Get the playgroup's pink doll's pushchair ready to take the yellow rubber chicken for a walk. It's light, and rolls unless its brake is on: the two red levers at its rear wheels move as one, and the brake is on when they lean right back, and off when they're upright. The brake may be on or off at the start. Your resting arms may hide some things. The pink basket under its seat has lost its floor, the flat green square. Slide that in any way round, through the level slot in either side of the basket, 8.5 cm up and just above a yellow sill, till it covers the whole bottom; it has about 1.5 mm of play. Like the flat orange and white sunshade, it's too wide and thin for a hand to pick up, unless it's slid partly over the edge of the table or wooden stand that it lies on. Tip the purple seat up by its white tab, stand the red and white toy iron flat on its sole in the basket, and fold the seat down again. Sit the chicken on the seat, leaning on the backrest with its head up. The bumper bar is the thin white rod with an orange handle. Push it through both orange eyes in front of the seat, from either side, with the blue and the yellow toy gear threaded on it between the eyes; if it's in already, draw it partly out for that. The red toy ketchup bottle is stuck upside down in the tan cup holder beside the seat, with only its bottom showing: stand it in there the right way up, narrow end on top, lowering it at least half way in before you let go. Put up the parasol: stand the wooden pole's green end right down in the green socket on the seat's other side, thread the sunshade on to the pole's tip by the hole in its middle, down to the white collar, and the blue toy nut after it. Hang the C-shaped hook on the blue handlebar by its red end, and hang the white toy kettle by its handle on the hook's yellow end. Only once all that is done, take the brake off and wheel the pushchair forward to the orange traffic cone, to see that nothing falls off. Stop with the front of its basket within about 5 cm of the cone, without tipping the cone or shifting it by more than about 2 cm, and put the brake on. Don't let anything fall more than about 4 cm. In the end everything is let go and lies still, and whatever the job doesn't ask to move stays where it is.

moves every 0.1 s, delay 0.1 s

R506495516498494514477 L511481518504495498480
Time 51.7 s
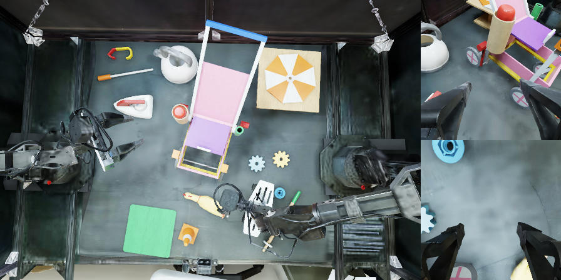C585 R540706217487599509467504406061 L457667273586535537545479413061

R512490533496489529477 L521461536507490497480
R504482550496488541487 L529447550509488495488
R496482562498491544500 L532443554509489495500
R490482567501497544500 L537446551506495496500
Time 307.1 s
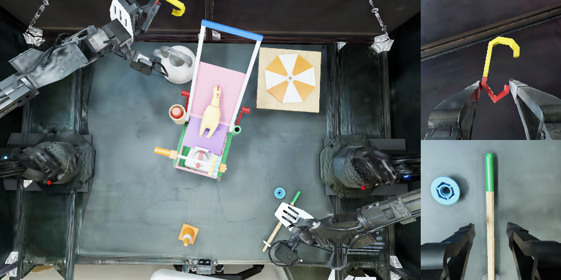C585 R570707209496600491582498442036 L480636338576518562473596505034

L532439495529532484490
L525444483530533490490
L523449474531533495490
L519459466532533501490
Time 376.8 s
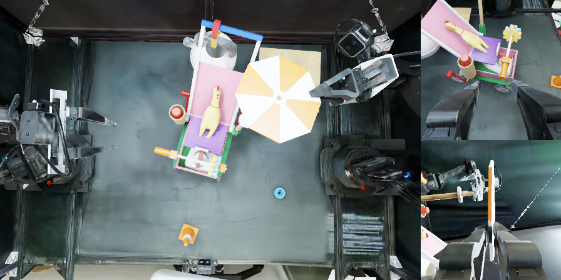C585 R548614276402486485512401510004 L456630265587549500501499400036

R464506487507502487497
R483518497504502493497
R495517506501503497497
R498513507499502498497
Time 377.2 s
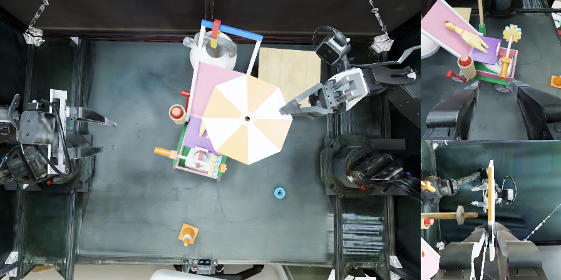C585 R536615269402499483500400503004 L456630265587549500501499400036

R499507506
R499505506500502499497
R499505507
R499505506
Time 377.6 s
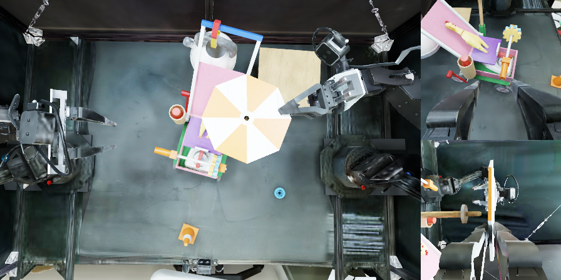C585 R536616270401499483500400504004 L456630265587549500501499400036

R500505505
R499505505
R499505505
R499505505
R499505505
R499506506
R499505506
R499505505
R499505505
R499506505
R499506505
R499506505
R499505505
R499506505
R499504504
R499505505
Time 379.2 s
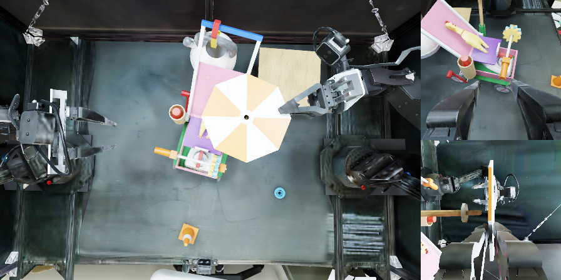C585 R536616270401500484500400503004 L456630265587549500501499400036

R499504504
R499504504
R499504505
R499504504
R499504504
R499503504
R499504504
R503505505500501498497
R506506504501500497497
R505505504
R503503503
R501500501
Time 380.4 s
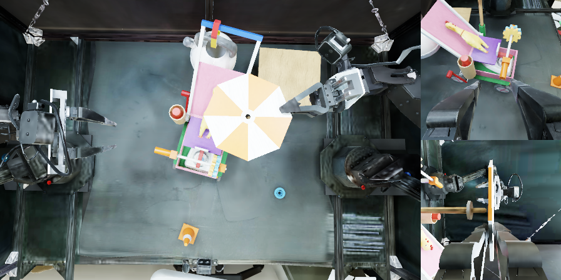C585 R537617270401502484498400502004 L456630265587549500501499400036

R500499501
hold
hold
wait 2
R502500502
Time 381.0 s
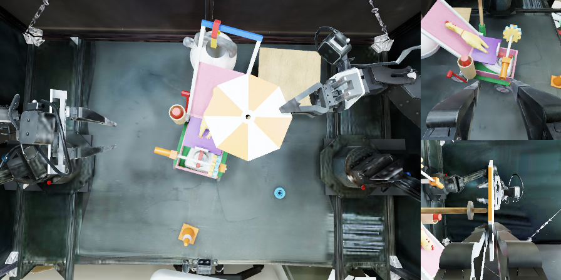C585 R537618270401502484497400502004 L456630265587549500501499400036

R504502501499501499497
R503502501
R502504501
R501506501
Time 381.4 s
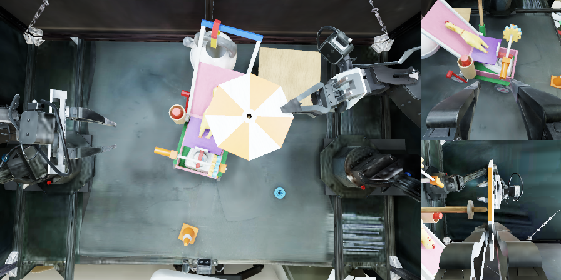C585 R538617271401503485497400502004 L456630265587549500501499400036

R501509501
R501509502
R500508503
R500507502
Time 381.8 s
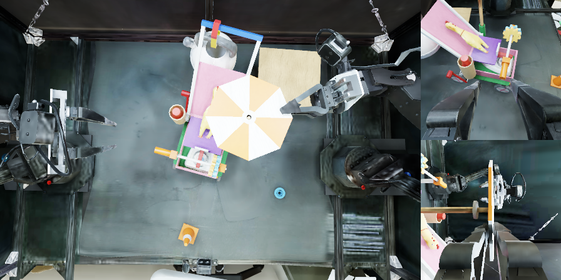C585 R538620270401503485496400503004 L456630265587549500501499400036

R500509503499500500497
R500508503
R500508503
R500508502
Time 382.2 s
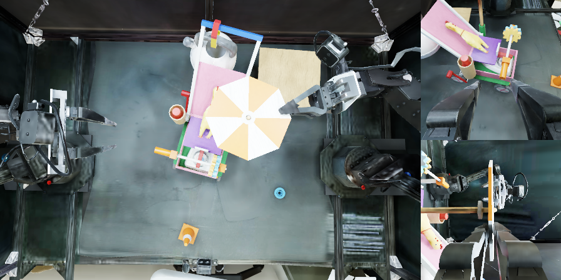C585 R538621271401503484496400503004 L456630265587549500501499400036

R500509502
R500509502
R500509502
R500507502
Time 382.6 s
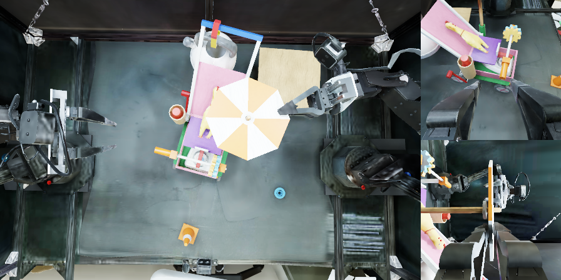C585 R538624271401503485496400503004 L456630265587549500501499400036

R500505501
R500501500
R499499499501499501497
hold
hold
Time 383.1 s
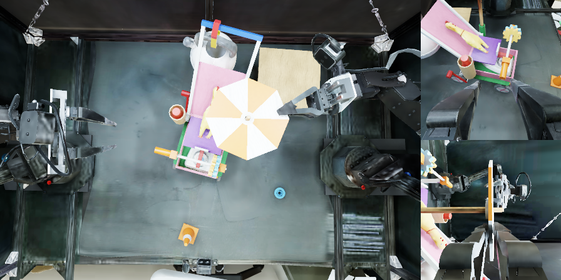C585 R538624271401503485496400503004 L456630265587549500501499400036

hold
hold
hold
hold
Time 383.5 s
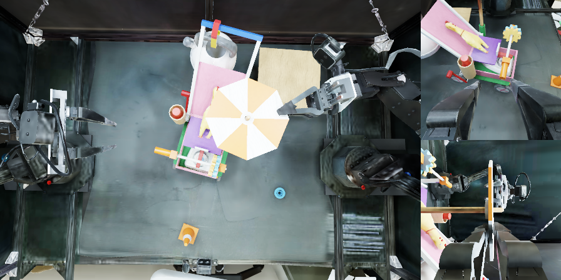C585 R538624271401503484497400503004 L456630265587549500501499400036

hold
hold
R500499499500500500521
R500499500500500500521
R500499500500500500515
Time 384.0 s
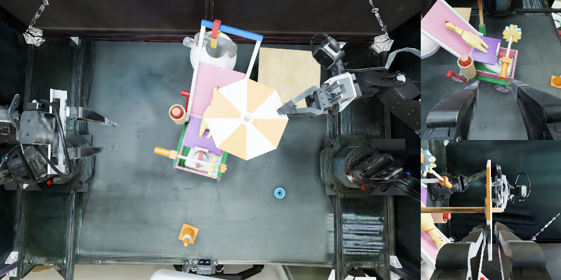C585 R538624271401503484497400503015 L456630265587549500501499400036

hold
hold
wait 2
R514501503
R528504505
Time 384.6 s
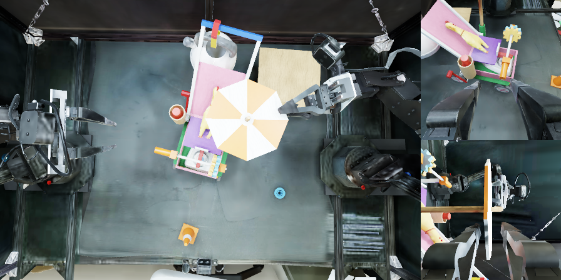C585 R538624270401502484497400503023 L456630265587549500501499400036

R540520501509495501500
R544537491517489502500
R539551476525482506521
R534558466528478508521
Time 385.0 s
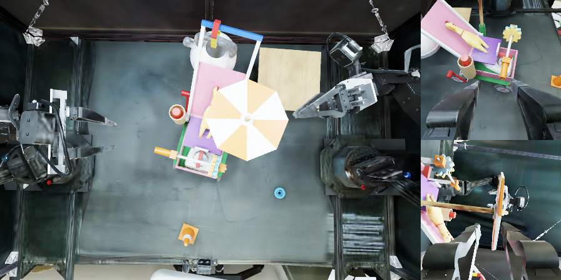C585 R551631269403502475502401485027 L456630265587549500501499400036

R522564457529474509512
R515567453528472509500
R508570451527470508500
R506571450525468506500
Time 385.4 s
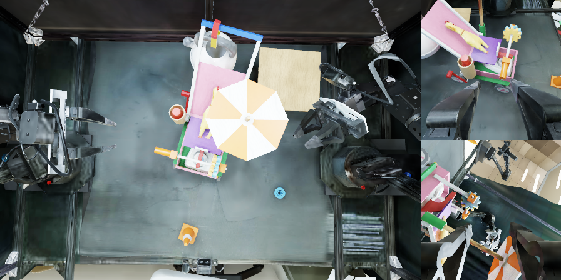C585 R559653257415506448525417450043 L456630265587549500501499400036

R505568456524467506500
R506565461524466507500
R508560468522465510500
R509556474520464513500
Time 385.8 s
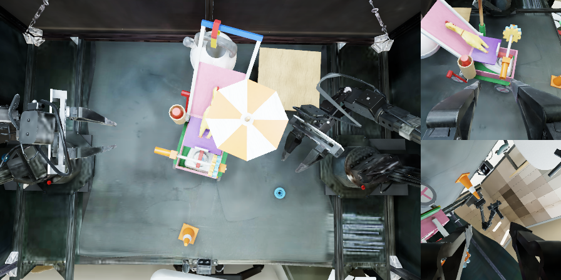C585 R560677244439519423556441442043 L456630265587549500501499400036

R509551480519464514500
R510547482520465515500
R511543484521465516500
R512539485521466516500
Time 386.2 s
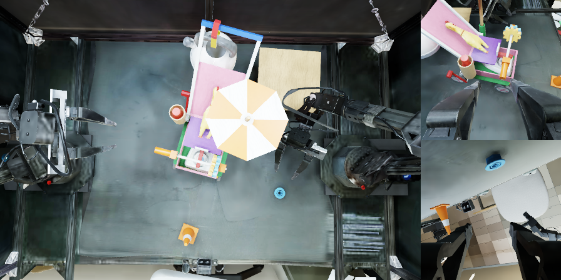C585 R562694240471532410587470461043 L456630265587549500501499400036

R513539482520467515500
R514539478519468515500
R511531477512480509500
R509522478506490502500
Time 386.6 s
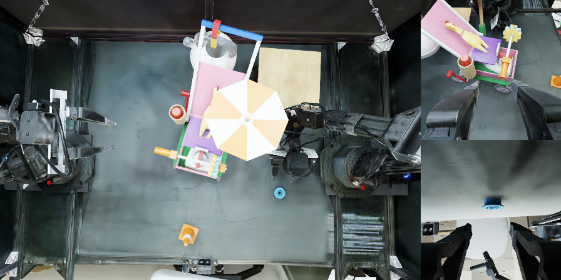C585 R563707235496550414600496494043 L456630265587549500501499400036

R509512485501498498500
R509505490
R507502496
R506500497
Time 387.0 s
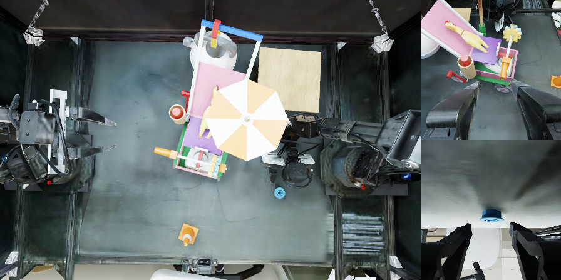C585 R563711232499553415600499498043 L456630265587549500501499400036

R506500497
R506500498
R506500498
R506500498
R505500498
R505500498
R505500498
R505500498
R505500498
R505500498
R505500498
R504499498
R504499498
R505500498
R505500498
R504500498
R504500498
R504500498
R504500498
R505500498
R505500498
R504500498
R504500498
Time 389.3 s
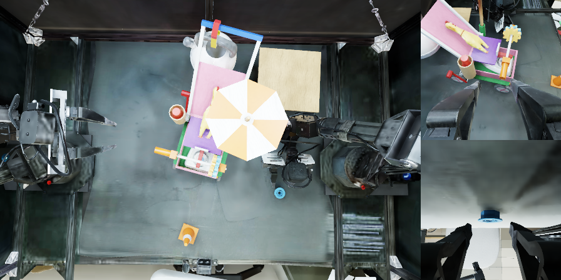C585 R564712232500553415600498499043 L456630265587549500501499400036

R504500498
R504499498
R505506490
R505511483
R504513481
R504512482500499499500
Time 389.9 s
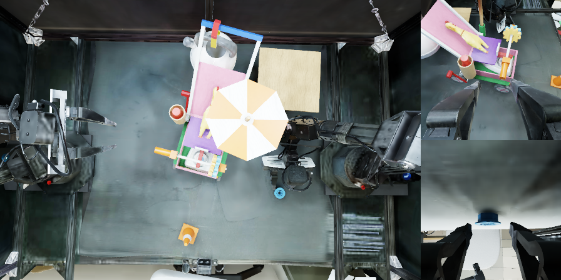C585 R564714229500553415600497498043 L456630265587549500501499400036

R502507489
R502504494
R502502498499500499466
R503502498500499500466
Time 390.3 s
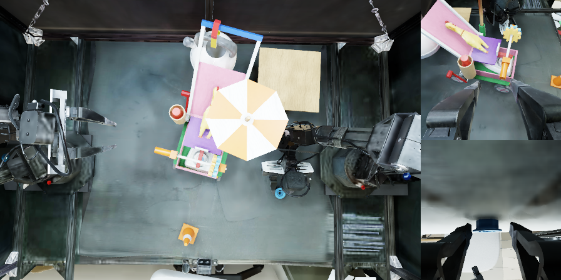C585 R565716225501553415600496498038 L456630265587549500501499400036

R503501499500499500477
R503501499500499500477
R502501499500499500477
R500500500500500501490
R498499501
R499499501
hold
hold
R498499501
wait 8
R500500501501500501514
